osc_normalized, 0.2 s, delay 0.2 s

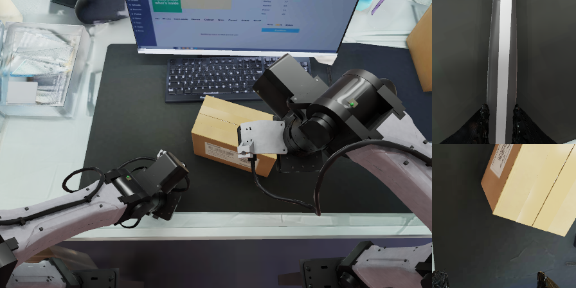R 220 -150 245, 22 1 -98, 98 0 22, 52. L 194 104 14, 22 -12 -97, -46 -89 1, 15. Camera -5 -3 813, 39 -3 -92, -5 -100 1

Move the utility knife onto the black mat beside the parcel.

[0.000, 0.000, 0.000, 0.000, 0.000, 0.000, -0.10, -0.064, 0.025, 0.019, -0.003, 0.002, -0.007, 0.36]
